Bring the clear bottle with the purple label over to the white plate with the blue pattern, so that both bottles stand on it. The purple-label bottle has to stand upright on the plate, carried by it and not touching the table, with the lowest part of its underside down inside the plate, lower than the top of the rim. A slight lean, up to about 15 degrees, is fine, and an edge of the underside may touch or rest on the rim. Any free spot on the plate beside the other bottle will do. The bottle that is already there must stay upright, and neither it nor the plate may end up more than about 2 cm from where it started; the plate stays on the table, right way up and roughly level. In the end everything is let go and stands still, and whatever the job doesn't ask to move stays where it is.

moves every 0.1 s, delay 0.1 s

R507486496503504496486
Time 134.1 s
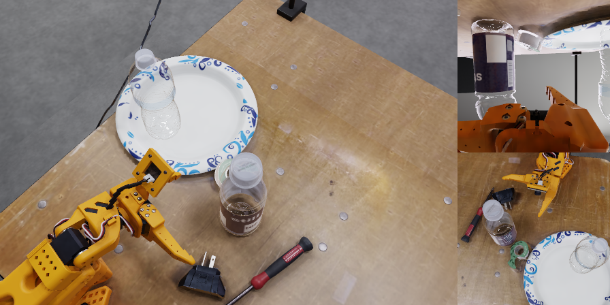C563 R486619301570531564433497574112

R514472493505508493486
R518463489506510490473
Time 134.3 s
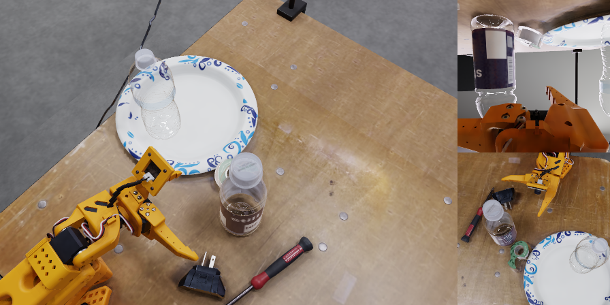C563 R488614300573526563435497576102

R519462487505511490481
R517465487505510490476
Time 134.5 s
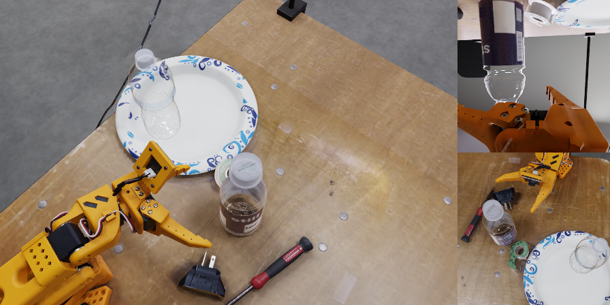C563 R492606298579518558441499581086

R515470488504509491486
R509484493502505496491
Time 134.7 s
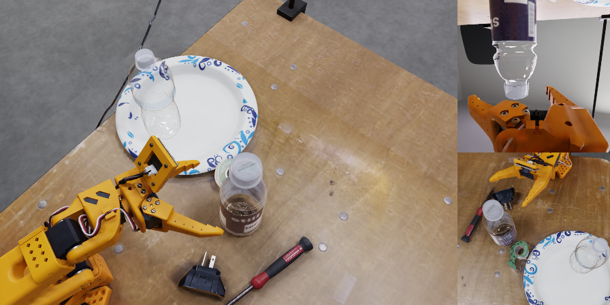C563 R495600296584510553446500584074

R503496497
hold
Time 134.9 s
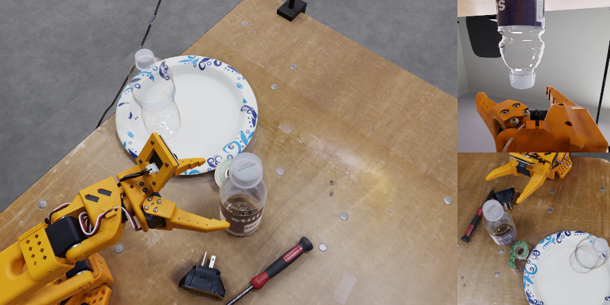C563 R495598295585509552447500585072

hold
hold
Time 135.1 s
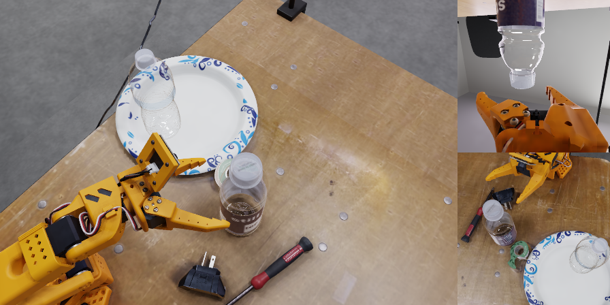C563 R495598295585509552447500585072

hold
hold
hold
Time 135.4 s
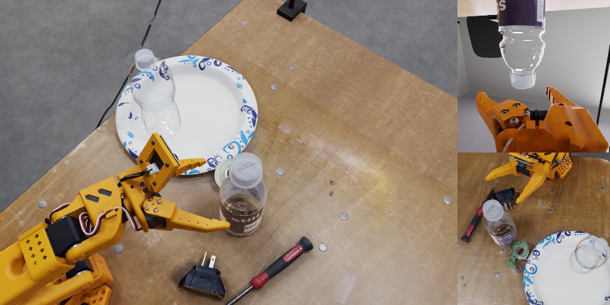C563 R496598295585509552448500585072

hold
R510500503500501500500
R519500506
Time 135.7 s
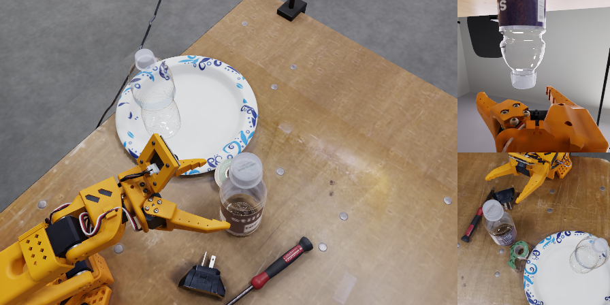C563 R497598295585508552448500586072

R514501505
R512501504499501501491
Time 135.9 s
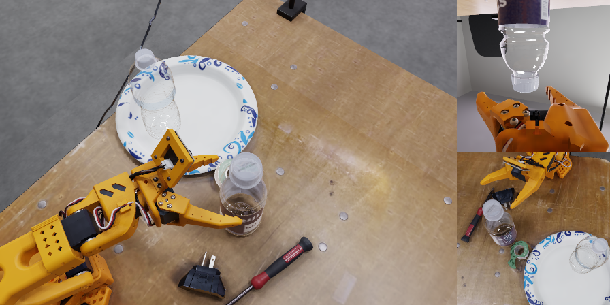C563 R500599296586510550449500586072

R513499505500501500491
R513500504500501500493
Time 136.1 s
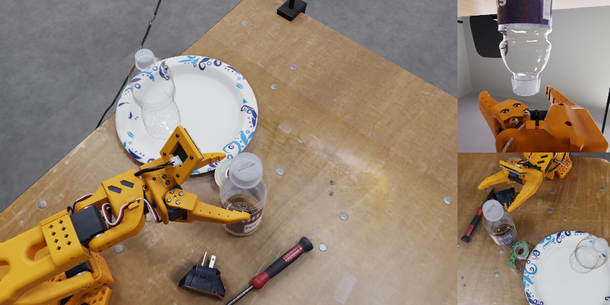C563 R503599298586509550450500587064

R511501503
R506500502
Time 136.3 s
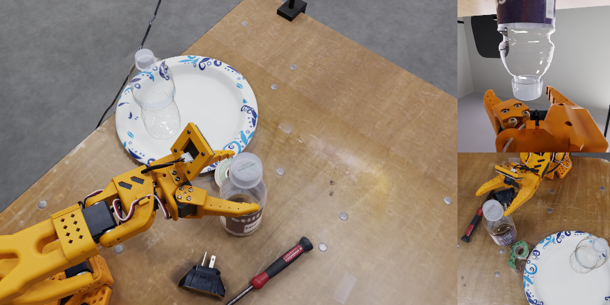C563 R505599298587509549451500587063

R505500501500500500493
R507499501500501500493
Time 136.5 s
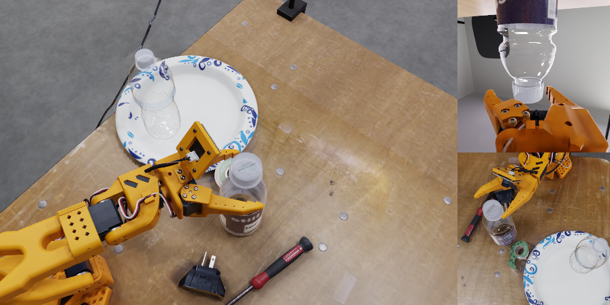C563 R506599298587510549451500587059

R508499501500501500495
R508499502
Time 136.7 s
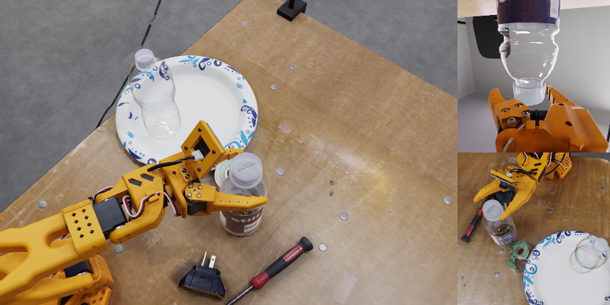C563 R507599298587510548452500588057

R507499502
R504499501500501500468
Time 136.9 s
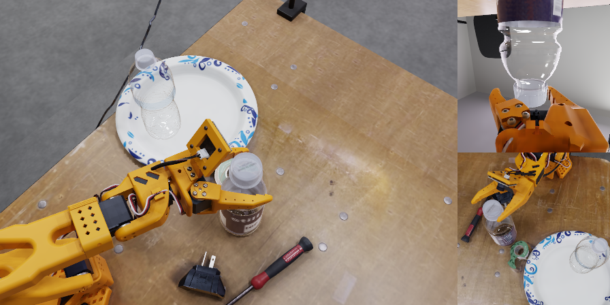C563 R509599299587510548452500588057

R502499500500500500468
R501499500500500500478
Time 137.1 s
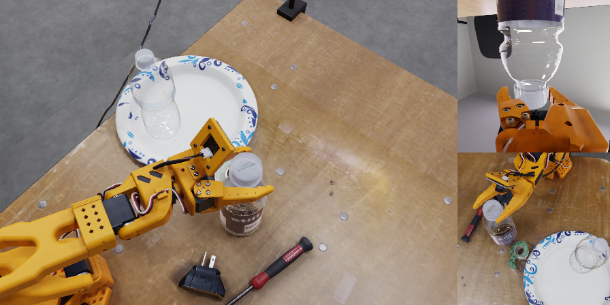C563 R509599299588510547452500588038

R501500500500500500488
R501499500500500499488
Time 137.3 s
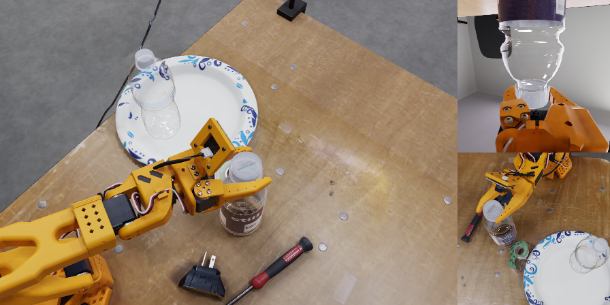C563 R509599299588510547452500588037

R500499500500500500488
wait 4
R500491500
R500482500
R501473500
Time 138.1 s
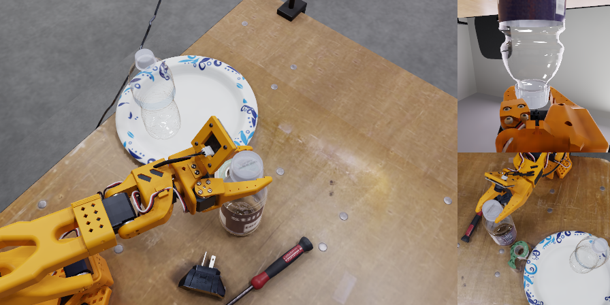C563 R509597299587511547453500588037

R500466500
R499464500501500497490
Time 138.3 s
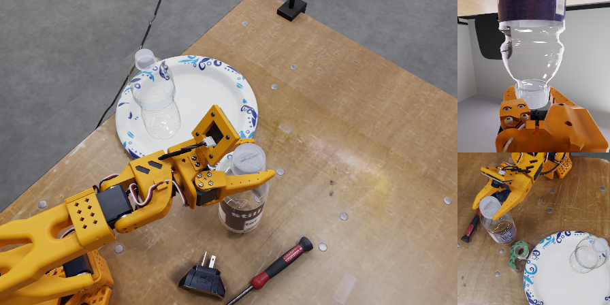C563 R509590299588511547453500588037

R500467501
R500481501
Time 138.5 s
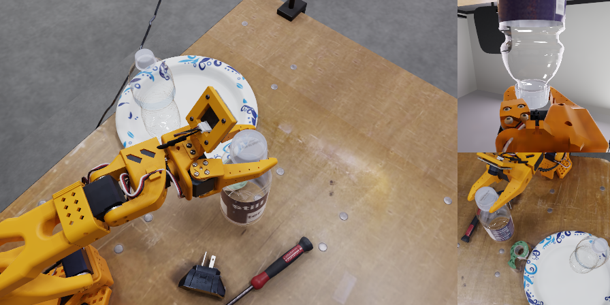C563 R509583299588509547453500588037

R500494500
hold
